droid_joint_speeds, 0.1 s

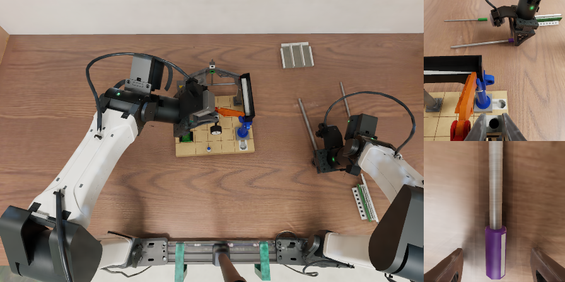R joints -15 90 43 -33 -5 -26, 263 -319 15, 18 3 -98, 16 -99 0, 51. L joints -17 91 73 -43 55 57, 316 26 231, 7 -86 -50, -100 -7 -2, 12. Camera 62 32 784, 33 -1 -94, 0 -100 0

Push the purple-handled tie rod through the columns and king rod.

[0.00, 0.00, 0.00, 0.00, 0.00, 0.00, 0.89, 0.00, 0.00, 0.00, 0.00, 0.00, 0.00, 1.00]
